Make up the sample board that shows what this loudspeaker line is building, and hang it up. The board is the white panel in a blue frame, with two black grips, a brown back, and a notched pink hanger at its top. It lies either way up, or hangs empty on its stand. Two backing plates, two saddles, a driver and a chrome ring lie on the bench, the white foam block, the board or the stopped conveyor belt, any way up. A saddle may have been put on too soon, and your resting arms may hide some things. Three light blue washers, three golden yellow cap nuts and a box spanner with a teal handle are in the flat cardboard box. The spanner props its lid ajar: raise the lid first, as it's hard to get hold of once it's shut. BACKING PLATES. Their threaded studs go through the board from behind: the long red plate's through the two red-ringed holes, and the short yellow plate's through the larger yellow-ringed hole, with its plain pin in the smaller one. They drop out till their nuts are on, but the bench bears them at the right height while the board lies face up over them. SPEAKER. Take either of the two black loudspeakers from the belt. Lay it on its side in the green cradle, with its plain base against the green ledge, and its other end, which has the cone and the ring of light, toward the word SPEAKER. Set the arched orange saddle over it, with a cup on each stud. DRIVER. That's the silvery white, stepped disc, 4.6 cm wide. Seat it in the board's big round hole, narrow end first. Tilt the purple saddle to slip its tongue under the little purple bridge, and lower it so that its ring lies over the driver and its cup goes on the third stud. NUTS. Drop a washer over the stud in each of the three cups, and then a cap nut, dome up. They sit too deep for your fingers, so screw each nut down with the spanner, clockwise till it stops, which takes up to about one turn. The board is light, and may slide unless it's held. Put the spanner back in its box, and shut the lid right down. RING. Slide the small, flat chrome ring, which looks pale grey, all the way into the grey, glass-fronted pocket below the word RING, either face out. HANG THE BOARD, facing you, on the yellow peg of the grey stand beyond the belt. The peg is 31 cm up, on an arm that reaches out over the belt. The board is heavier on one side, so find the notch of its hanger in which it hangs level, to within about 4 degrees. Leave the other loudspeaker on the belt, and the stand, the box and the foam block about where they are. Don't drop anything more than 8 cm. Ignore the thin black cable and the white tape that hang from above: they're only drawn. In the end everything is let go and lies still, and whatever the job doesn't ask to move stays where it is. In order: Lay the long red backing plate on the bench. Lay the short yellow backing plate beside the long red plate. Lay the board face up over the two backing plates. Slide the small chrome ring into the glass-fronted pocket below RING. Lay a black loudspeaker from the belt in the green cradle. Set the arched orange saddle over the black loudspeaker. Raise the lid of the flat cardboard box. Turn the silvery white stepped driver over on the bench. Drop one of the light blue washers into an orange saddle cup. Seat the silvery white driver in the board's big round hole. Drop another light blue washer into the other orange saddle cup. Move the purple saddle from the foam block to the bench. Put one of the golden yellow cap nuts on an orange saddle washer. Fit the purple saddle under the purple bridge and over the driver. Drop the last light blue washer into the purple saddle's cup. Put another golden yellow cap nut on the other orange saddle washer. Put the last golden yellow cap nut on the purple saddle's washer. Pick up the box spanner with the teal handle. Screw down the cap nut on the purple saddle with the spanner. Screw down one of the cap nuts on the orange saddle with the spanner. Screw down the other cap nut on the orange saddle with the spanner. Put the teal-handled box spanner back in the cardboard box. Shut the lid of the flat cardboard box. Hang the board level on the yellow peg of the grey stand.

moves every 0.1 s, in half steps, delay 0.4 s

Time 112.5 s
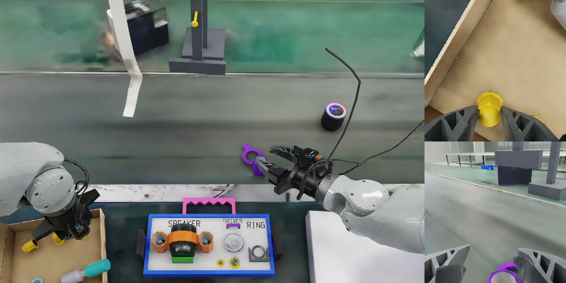C554 R536692375431526568571506570047e614619285 L428709334499600499426499433018e405584286

R498492510495480461500e487472512 L594470488492506491490e515498516
R501494513495480461500e482474516 L603482483489506491490e515506529
R498490513495480464500 L607482482489504491490
R499492511494476463500 L604482485491504492490
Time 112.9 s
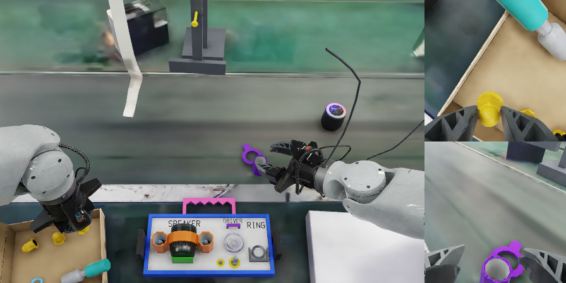C554 R536693375435546560564491576054e613613286 L434696333502600497426499432018e406578282

R501492513494474463500 L603482483491506492490
R504494513492474464500 L594486486491506492490
R504496513491474465500e455476537 L589488488491504492490e525512537
R504498513490472468500e451482538 L553512493495502497490e511522533
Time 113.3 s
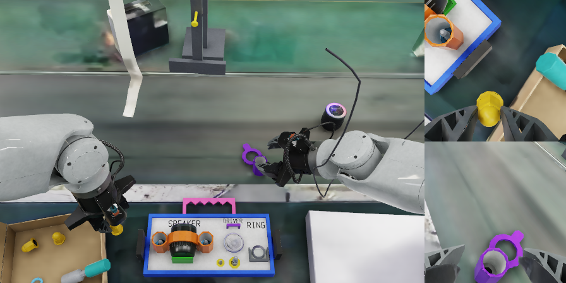C554 R536694375442567547547481586054e608606290 L455692329509599490425500434018e411578286

R498498513489470472500 L526536499
R499500511487470471500 L506530500
R502500511486470472500 L500510500
R501502510485468474500
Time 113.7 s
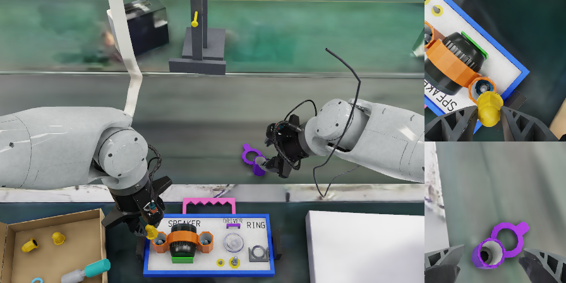C554 R536693376454583530524479595054e599599297 L473689326513598483423499436018e417578293

R502504511485466474500
R501504510482466476500
R502504511481468479500e428540540
R502504511484472482500e436548536
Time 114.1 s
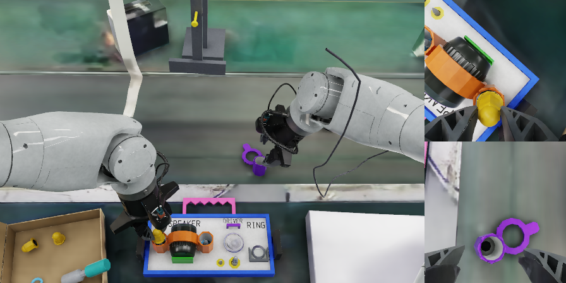C554 R536693377466593512498487599054e586597306 L475694326513597482423499437018e418581296

R495504510482474486500
R495504507491484492500
R495508507
R500504503
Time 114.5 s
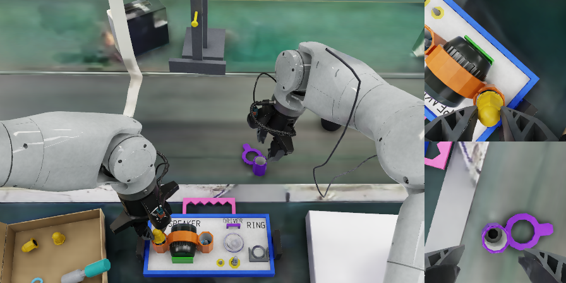C554 R537693378482598492473503596054e572601313 L475693326513597482423499437018e418581296

hold
hold
hold
hold
